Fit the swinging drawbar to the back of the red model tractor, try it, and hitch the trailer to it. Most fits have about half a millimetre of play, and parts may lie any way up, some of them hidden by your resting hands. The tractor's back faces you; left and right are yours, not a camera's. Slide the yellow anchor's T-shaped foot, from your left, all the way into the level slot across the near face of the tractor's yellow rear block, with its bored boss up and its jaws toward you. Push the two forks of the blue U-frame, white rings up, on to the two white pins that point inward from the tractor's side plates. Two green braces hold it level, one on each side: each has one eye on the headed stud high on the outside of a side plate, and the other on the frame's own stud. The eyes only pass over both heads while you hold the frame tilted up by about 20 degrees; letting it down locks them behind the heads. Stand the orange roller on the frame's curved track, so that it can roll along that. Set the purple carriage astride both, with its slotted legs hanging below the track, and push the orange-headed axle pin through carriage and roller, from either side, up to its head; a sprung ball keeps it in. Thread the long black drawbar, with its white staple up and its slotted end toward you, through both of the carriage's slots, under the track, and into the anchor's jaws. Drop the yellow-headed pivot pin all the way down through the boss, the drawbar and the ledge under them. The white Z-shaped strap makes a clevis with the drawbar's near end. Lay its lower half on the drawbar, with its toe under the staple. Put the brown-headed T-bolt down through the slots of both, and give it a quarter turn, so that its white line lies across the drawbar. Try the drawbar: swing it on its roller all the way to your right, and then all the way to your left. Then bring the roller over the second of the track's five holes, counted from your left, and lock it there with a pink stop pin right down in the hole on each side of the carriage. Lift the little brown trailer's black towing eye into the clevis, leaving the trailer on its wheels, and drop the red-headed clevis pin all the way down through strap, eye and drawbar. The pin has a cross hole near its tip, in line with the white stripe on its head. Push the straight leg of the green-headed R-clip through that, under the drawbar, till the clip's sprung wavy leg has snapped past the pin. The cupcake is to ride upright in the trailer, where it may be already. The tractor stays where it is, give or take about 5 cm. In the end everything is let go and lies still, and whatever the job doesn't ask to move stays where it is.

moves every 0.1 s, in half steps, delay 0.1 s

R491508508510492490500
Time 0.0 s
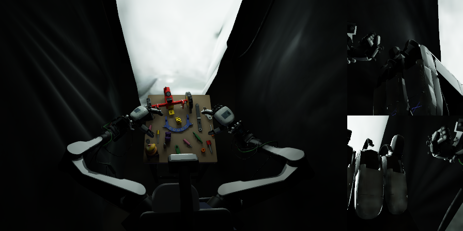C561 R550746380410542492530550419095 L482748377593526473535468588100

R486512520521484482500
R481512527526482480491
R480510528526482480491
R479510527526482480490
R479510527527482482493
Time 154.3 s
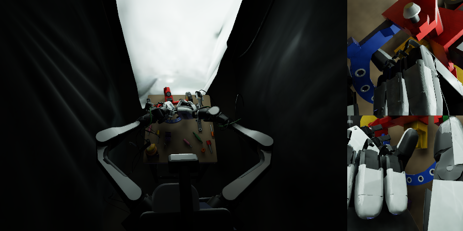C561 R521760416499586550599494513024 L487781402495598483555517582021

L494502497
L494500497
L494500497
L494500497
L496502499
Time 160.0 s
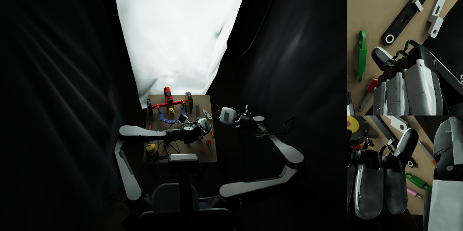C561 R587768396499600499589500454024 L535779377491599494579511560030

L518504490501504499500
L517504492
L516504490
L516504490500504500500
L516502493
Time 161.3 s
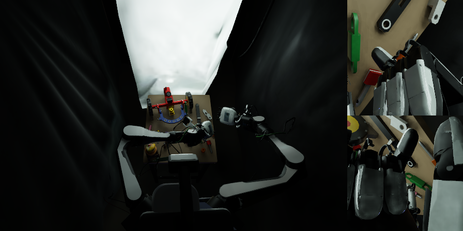C561 R587768396499600499589500454024 L540780375492600496581509558030

L506534497500502497500
L506530494500502497500
L507522496
L503514497
L501514499
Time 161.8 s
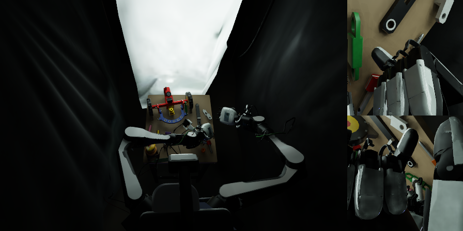C561 R587768396499600499589500454024 L541786374494600496582507557030

L501514499
L501516499
L501516499
L501512499
L501506499
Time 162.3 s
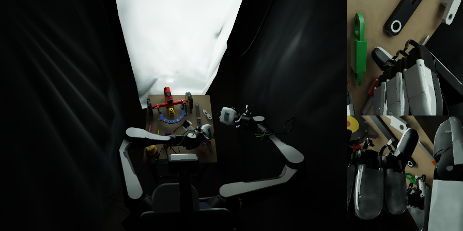C561 R587768396499600499589500454024 L541790374494600496582507557030

hold
L501500499499502499472
L501500499499502499472
L500500500500500500483
L499500501500500500493
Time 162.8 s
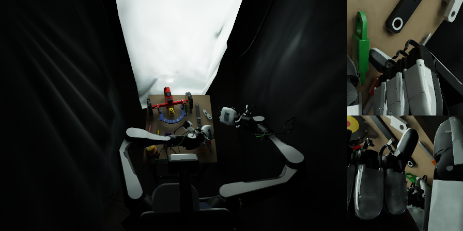C561 R587768396499600499589500454024 L542790374495600496582506556011

L499500501500500500493
L499500501500500500493
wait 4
L496472501
L491442503
L470438515509506497493
L445450532517510495493
L440476525513506496493
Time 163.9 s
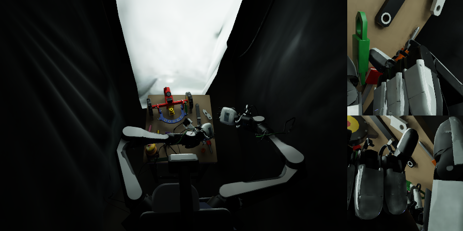C561 R587768396499600499589500454024 L539781375497600501586502551011

L432488525511504497493
L428486529514508497493
L425486526516510499493
R470500504504504504506 L418486530516506502493
R441502505508510509506 L416484532516506504493
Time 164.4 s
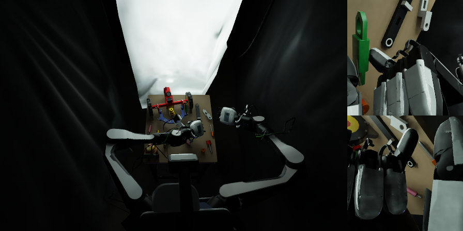C561 R587767397499600501588501452024 L524777381499599513589495545011

R418504502508512511505 L418484530516508504493
R408506498504510513505 L418482530516508504493
R409506499503512511505 L416484532515506507493
R417504501501512510505 L418484530515506507493
R418506499496512510506 L419484532515506510493
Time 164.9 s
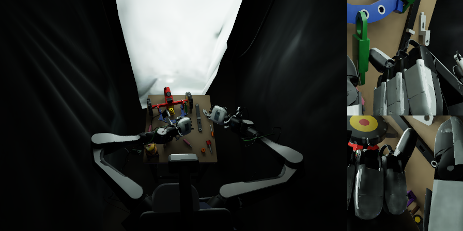C561 R571767399492599508581511442026 L508774388496596527593493537011

R418504499494512508506 L419484532514506511493
R418500502494512508505 L419484532513504510493
R439502498496506507505 L443490522508502506493
R438502499490502504505 L439490523508502509493
R433502504483502500505 L433486526511506511493
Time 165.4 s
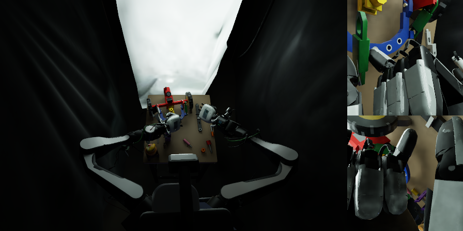C561 R556768399487599504575512434028 L493770394491593536595497532011

R425498509487504498505 L428486526513506513493
R443498505489496500505 L446490519507500510493
R442498504486492500506 L443488522507502510493
R436500504480494500505 L440486525508508511493
R431498506480496500505 L435484525508508514493
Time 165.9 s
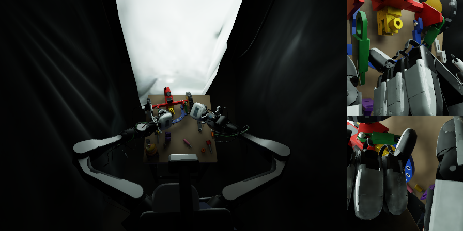C561 R545768400490599493574502433030 L482768399486589544597503525011

R439496506490494498500 L446488519507502510493
R446498502492492497505 L469492514506498506493
R455500502492494497505 L489498503
R459498504493496499505
R463498502493494499505
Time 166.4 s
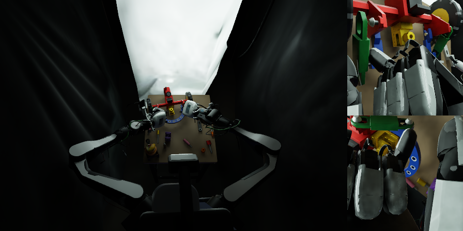C561 R534768401493599485577496436031 L474766402481586548596507526011

R467498501494494500500
R475498503
R479496501496498499500
R479498501
R477496503496496499500
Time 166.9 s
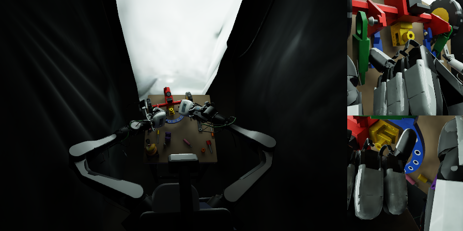C561 R530768402494598480578492438031 L474766402481586548596507525011

R480498500
R487498501
R492498500
R497498500
R497498500
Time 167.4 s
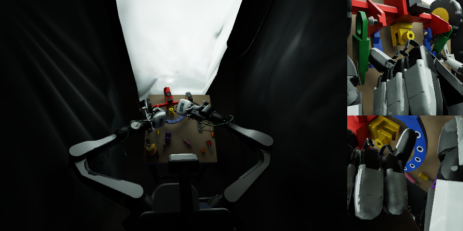C561 R527768402495598479579491439031 L474766402481586548596507525011

R497498500
R497498500
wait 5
R482516507
R462532515
R450540515503498500500
R450538509
R460530505
R475528503
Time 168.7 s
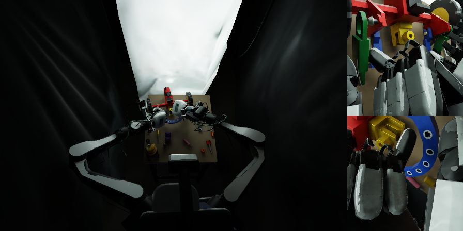C561 R519774405494598480579492439031 L474766402481586548596507525011

R486528500
R493526499
R496522499
R496514499
R499514496
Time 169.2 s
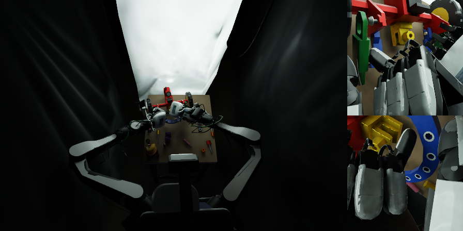C561 R517779405495598480579492439031 L474766402481586548596507525011

R499516496
R501520496
R499516496
R500510497
R500504500
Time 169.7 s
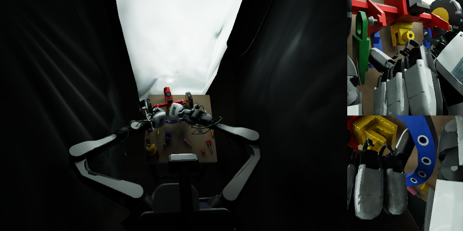C561 R517781404495598480579492440031 L474766402481586548596507525011

R501504499500500500467
R501504499500500500467
R501504499500500500478
R501502499499500499482
R501502499499500499482
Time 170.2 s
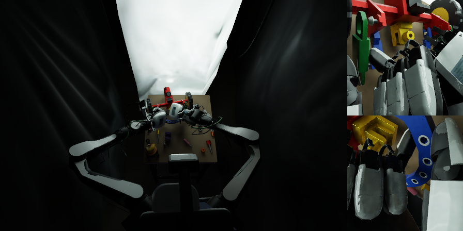C561 R516781404494598480579493439021 L474766402481586548596507525011

R500502500500500500482
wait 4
R500494500489502497490
R499488501480502494490
R499484504475504494490
R499484504475502494490
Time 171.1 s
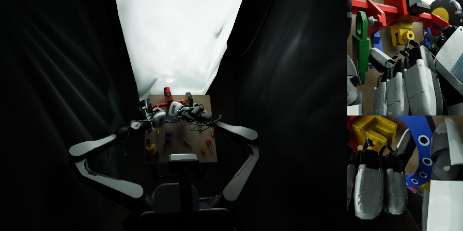C561 R516780404496595470579485440021 L474766402481586548596507525011

R500486506475502494490
R499486507475502494490
R499486507476502493490
R499488507477500494490
R499494507487500496490
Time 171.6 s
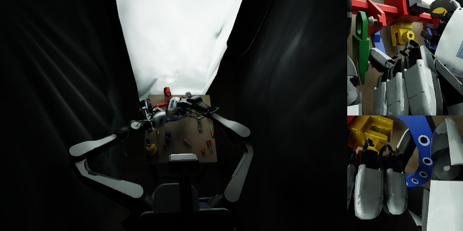C561 R516776405500586450577468445021 L474766402481586548596507525011

R499498504
hold
R500502503
R500502503
hold
hold
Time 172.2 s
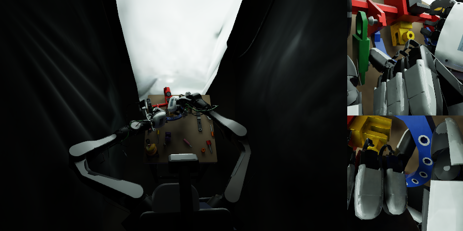C561 R516776405501586448577467445021 L474766402481586548596507525011

hold
hold
L506510506497502497493
L511516511496504496493
L510520513496502496493
L508514509
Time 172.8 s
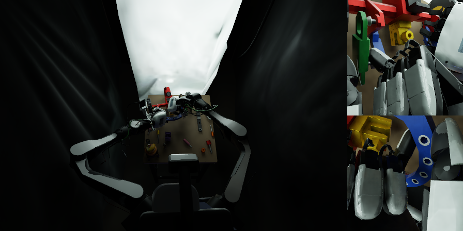C561 R516776405501586449577467445021 L475768403484587547597506524011

L507514507
L506512509497502500493
L506514511496502499493
L504512513
L503510511499502499493
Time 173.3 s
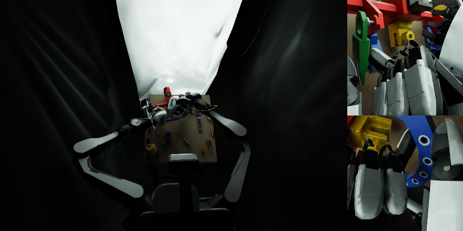C561 R516776405501586449577467445021 L476770405485588545597505523011

L503508506
L503504503
L503502500
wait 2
L503502500501500501493
L503502500504502504493
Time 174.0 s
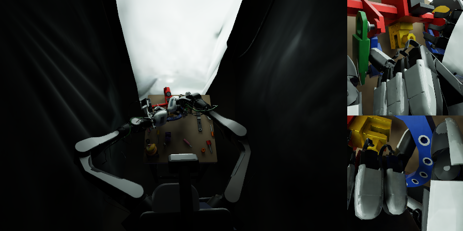C561 R516776405501586449577466445021 L477771406485588545597505522011

L503498500
L503494500503498500493
L501496501
L499504501
L500506503
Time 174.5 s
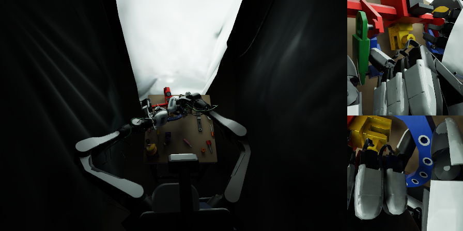C561 R516776405501586449577466445021 L477771406484587547597506522011

L501506504
L503502506
L506498506
L506494503
L507492499
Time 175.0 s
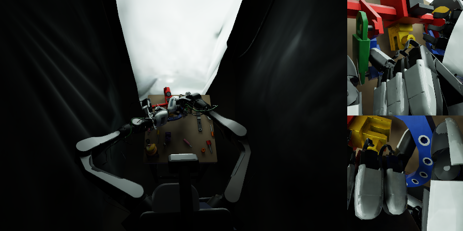C561 R516776405501586449577466445021 L477771407484587547597506522011

L511494497
L514498497
L511502500
L507506501
L504504504
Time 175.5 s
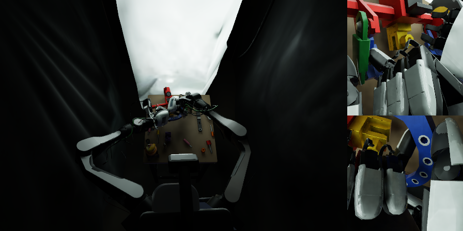C561 R516776405501586449577466445021 L479771407484587547597506522011

L504500507
L506496503
L509494497
L507494499
L506494500
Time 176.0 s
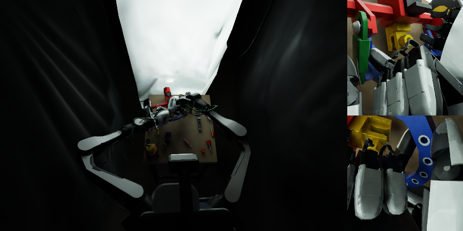C561 R516776405501586449577466445021 L479772407483587547597506523011

L506494500
L506496500
L506496500
L506496500
L504496499
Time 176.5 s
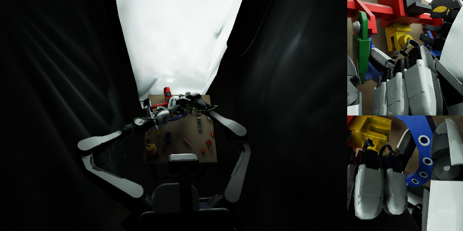C561 R516776405501586449577466445021 L479772407483587547597506523011

L504496499
L504498499
L504500499
L504500499
L504500499
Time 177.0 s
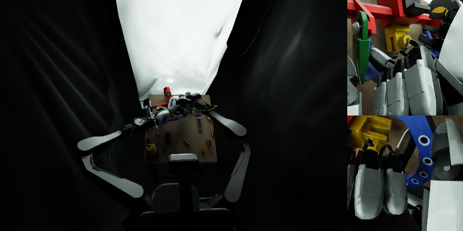C561 R516776405501586449577466445021 L479771407483587547597506523011

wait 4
L503500500500502500519
L503500500500502500519
L503500500500502500516
L497502500499500501509
L494502500499498501507
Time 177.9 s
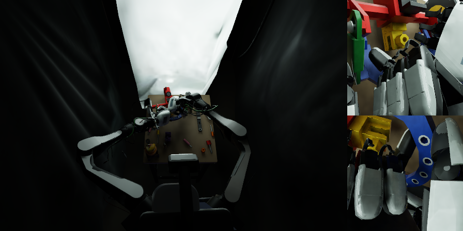C561 R516776405501586449577466445021 L481771407484587547597506522020

L493502501500498500505
L493502501
L491502503
L491502503
L491500503
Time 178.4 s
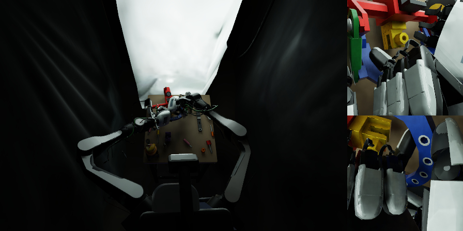C561 R516776405501586449577466445021 L481771406485587547598505521021

L493500501
L496500501
hold
L497480500
L499460499
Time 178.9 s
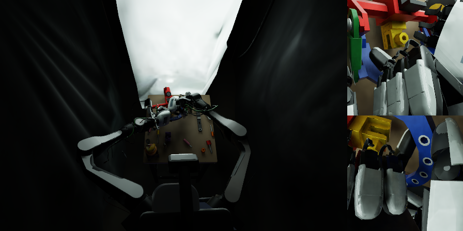C561 R516776405501586449577466445021 L481771406485588545597506522021

L501442501
L499436504504504501500
L497458503
L499480504
L499496501
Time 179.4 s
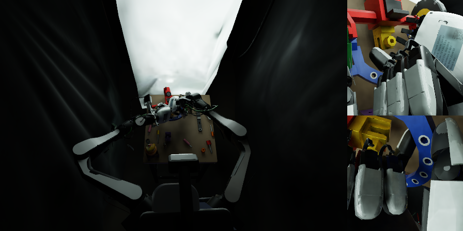C561 R516776405501586449577466445021 L481761406485587547598506521021

hold
hold
hold
R503504500507500501490
R504510499516502504490
R506512497521502504490
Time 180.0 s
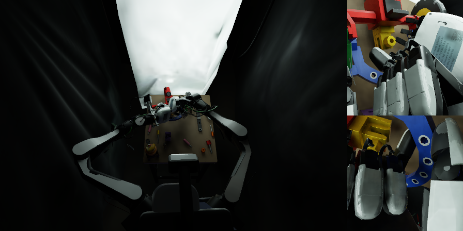C561 R516777405500588452577469444021 L481761406485587547598506520021

R504512496521500504490
R504510496520500506490
R504508496520500506490
R504508496520500506490
R506508494520498506490
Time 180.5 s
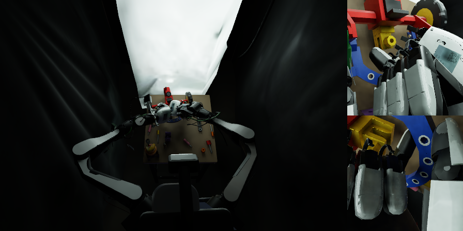C561 R516780404497595469578483439021 L481761406485587547598506520021

R506508494518498504490
R506506494518500504490
R506502494510500502490
R506502494
R506502494
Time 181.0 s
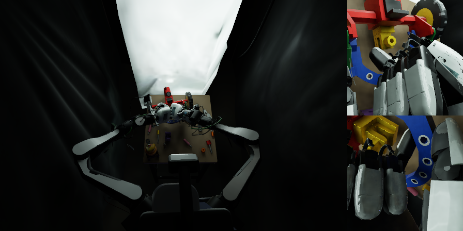C561 R516781404494598482579493439021 L481761406485587547598506520021

R506500494
R506500494
R506502494
R506500497
R503500497
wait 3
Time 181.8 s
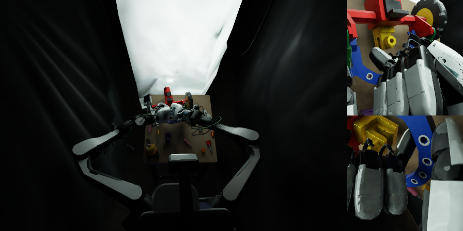C561 R516781404494598481579493439021 L481761406485587547598506520021

hold
R501502499500502500519
R501502499500502500519
R501500499500500500516
R501500501501498501510
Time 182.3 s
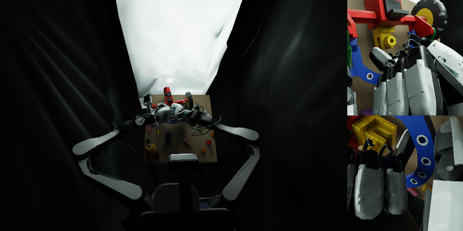C561 R516782404494598480578492438029 L481761406485587547598506520021

R500498503501500501507
R499498504501500501506
R499496504503498500505
R497498503
hold
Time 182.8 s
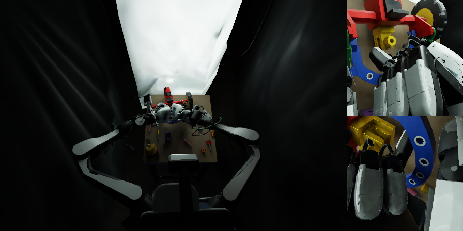C561 R517782404494598480578492438031 L481761406485587547598506520021

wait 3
R501470504
R504440510
R527430505501504499500
R551438495506508497500
R545468492504508496500
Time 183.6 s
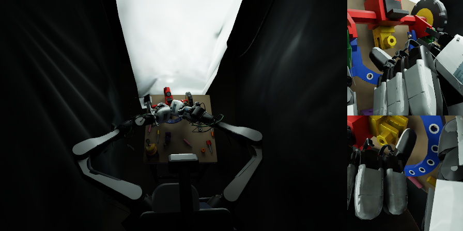C561 R521771404495598483577493437031 L481761406485587547598506520021

R554482484504508496500 L517506486492500494505
R562484475506508497500 L534510475485500490505
R574484467506510497500 L548510467482504487500
R582482470507512496500 L551508467482504487505
R582480470507512496500 L551510467480504486505
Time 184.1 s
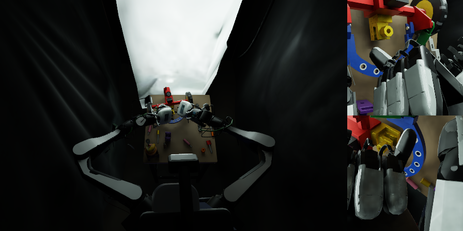C561 R535767398496599488572494431031 L487764400493594534598500521023

R580480470507512496500 L548508469482506487500
R580480470507514496500 L546510469480504488505
R581480468506514494500 L543510472480502488505
R581480468504514496500 L540510475482502490500
R580478470506514497500 L543510472479502490505
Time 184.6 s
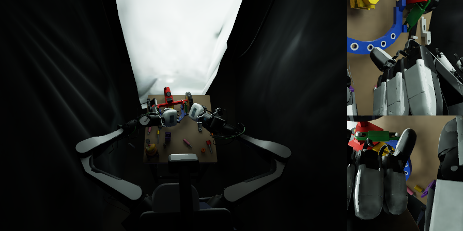C561 R549763392498600492566496425031 L495766394502598519598494520024

R580476470509514497500 L546510469479504490505
R575478471507512499500 L547508471480504491500
R575480468506514497500 L547510471479504493505
R578480468506516497500 L546508472480504491505
R578480468507514496500 L547510471480504491500
